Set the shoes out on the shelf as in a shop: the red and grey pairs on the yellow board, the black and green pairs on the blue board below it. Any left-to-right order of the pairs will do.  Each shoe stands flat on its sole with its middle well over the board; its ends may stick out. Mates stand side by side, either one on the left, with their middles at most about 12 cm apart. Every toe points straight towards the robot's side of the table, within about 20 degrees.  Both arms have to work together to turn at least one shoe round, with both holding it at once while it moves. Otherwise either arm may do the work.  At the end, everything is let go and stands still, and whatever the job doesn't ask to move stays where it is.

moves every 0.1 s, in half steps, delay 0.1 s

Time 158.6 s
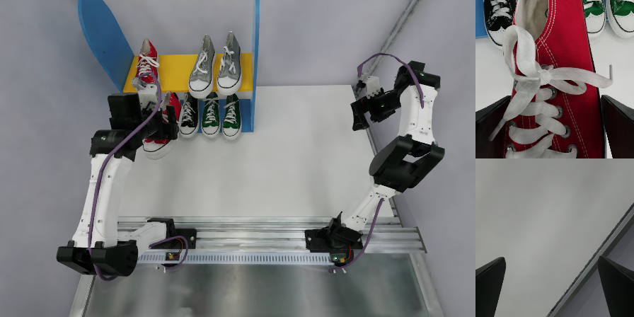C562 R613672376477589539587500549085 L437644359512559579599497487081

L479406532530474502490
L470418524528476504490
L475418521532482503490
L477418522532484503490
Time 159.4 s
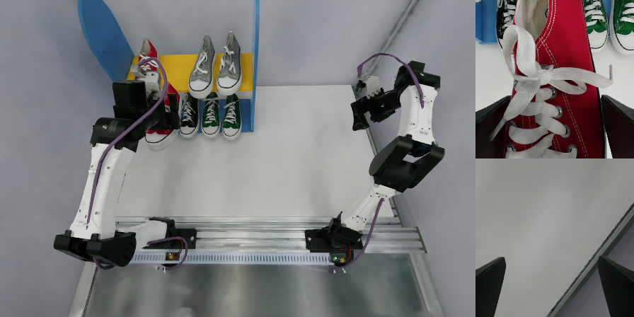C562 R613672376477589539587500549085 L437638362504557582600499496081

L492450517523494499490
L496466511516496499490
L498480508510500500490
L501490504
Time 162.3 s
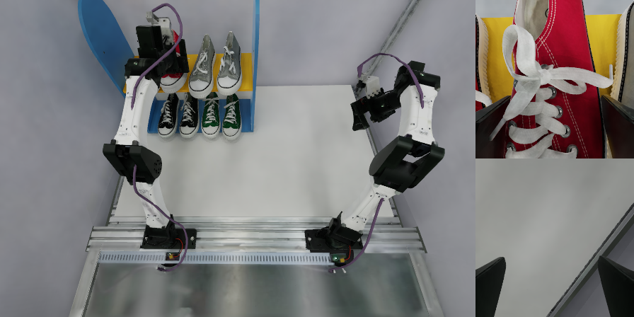C562 R613672376477589539587500549085 L438635421502545589600499499081

L485554505484500501490
L485540501487498501490
L485532501490498500490
L486532499490498500490
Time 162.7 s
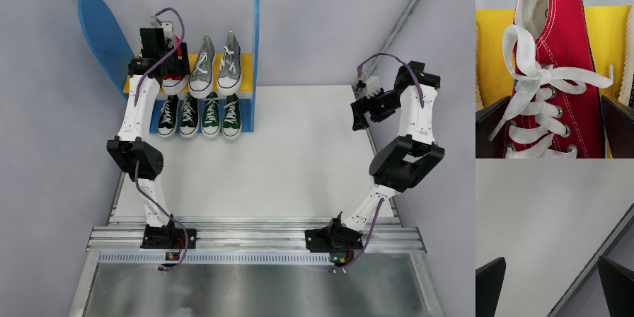C562 R613672376477589539587500549085 L438639422502549587600499498081

L486532499490498500490
L486532499490498500490
L486532499490498500490
L485530501490498500514
L485528501492498500507
L487514505498498502506
L491498506503498503500
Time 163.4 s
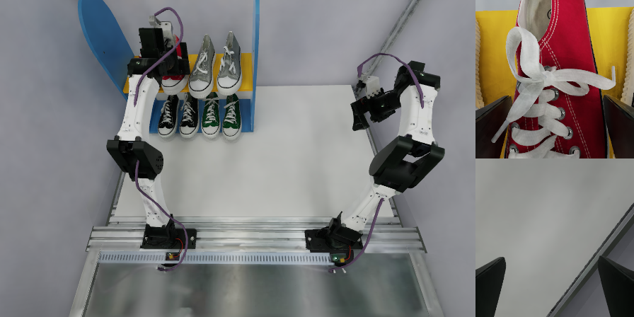C562 R613672376477589539587500549085 L437639422503548587600498498085

L494468501512498502500
L493438492520498502500
L495428485522498503500
L495418474522498501500
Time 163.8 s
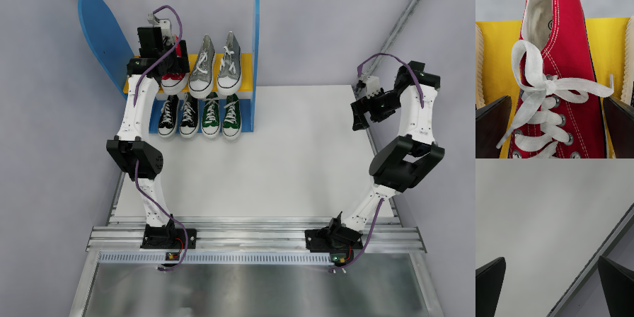C562 R613672376477589539587500549085 L437637424503544590600498498086

L493426454518498502500
L493446437512496502500
L493470388502496502500
L491482349495496503500
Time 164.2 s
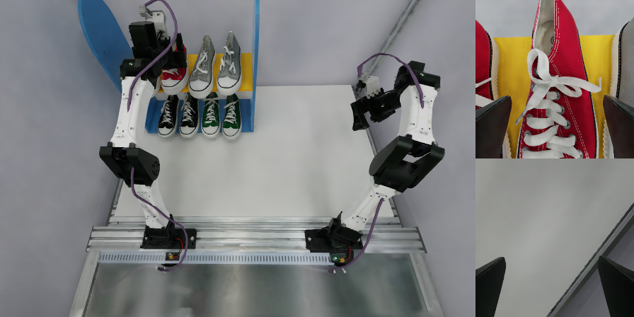C562 R613672376477589539587500549085 L437627419503536593600498498086

L489474310502494502500
L491452292512494502500
L496464280518494504500
L499482281520496502500
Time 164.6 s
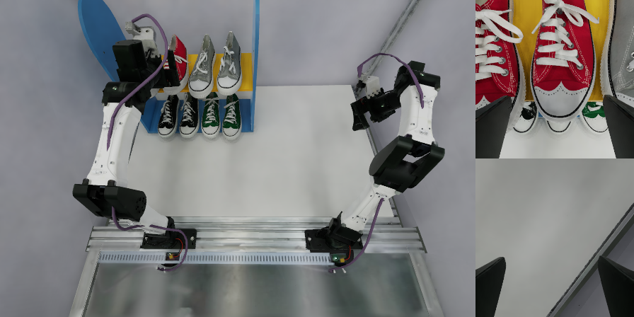C562 R613672376477589539587500549085 L435622391501535594600498499086

L501512312516498501500
L503528343512500501500
L503532409
L505540456
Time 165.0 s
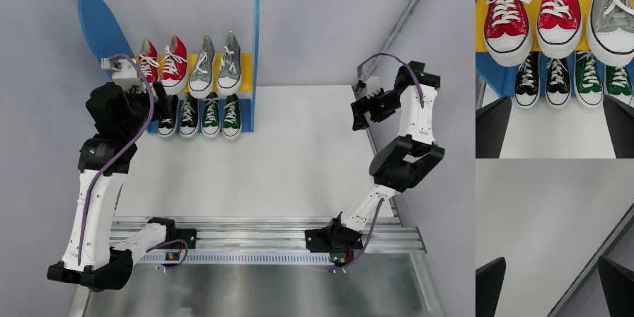C562 R613672376477589539587500549085 L435616359502520598600498498086

L504542493491498502500
L503550507487496503500
L502552509487498503500
L502548509487498503500
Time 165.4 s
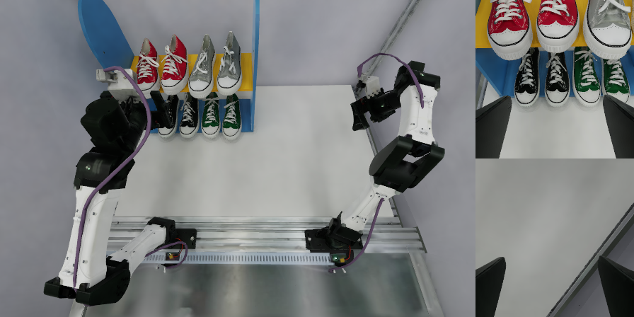C562 R613672376477589539587500549085 L435616355502518598600498498086

L502540502489498502500
L502536502491498502500
L502532502491498502500
L502520500
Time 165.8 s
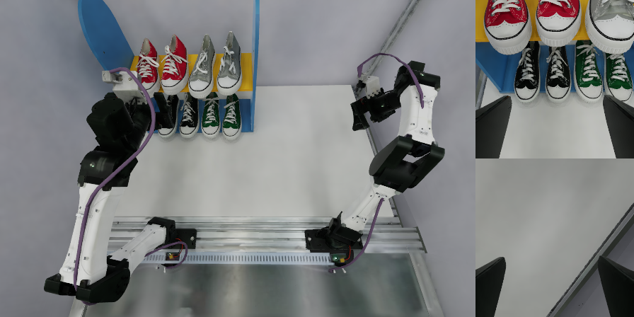C562 R613672376477589539587500549085 L436619356502521598600499498086

L500508500
L500504498
L500504498
hold
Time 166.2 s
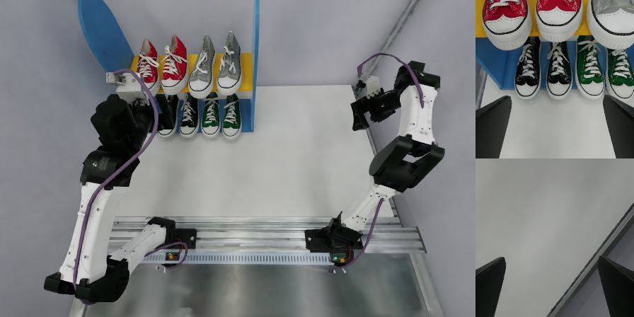C562 R613672376477589539587500549085 L436621356501522597600500499086

hold
hold
hold
hold
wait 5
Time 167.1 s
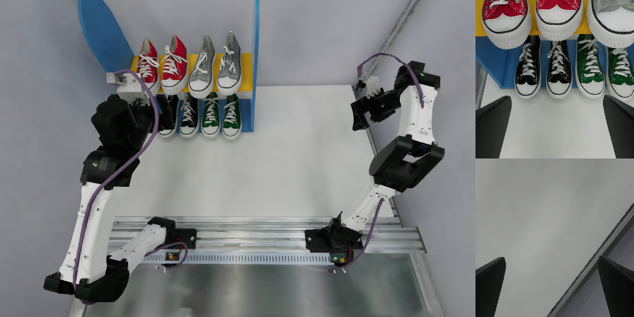C562 R613672376477589539587500549085 L436621356501523597600500499086

hold
hold
hold
hold
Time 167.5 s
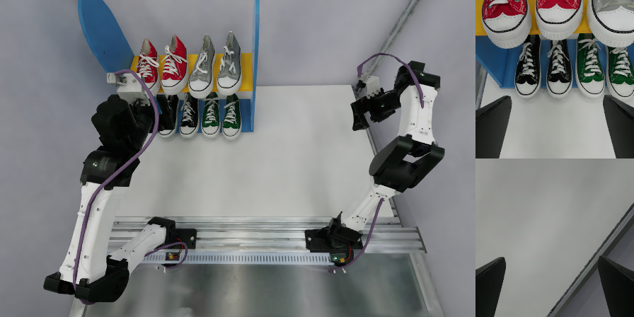C562 R613672376477589539587500549085 L436621356501523597600500499086

done
